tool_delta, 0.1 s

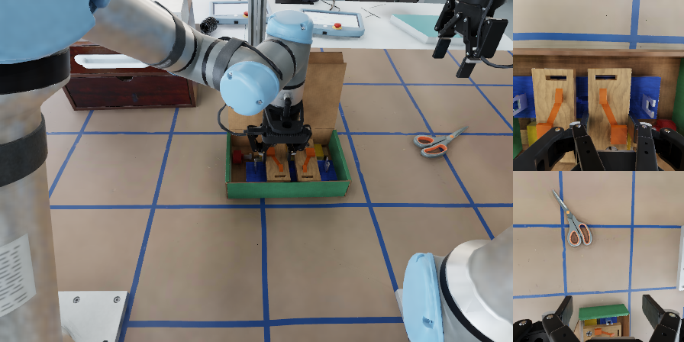R 379 316 540, 0 99 -14, 4 -14 -99, 88. L 59 538 501, 0 100 0, -100 0 -5, 52. Camera 577, 2 76 65, 100 -2 0

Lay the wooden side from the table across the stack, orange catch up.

R500500500500500500501 L501500502500500500515
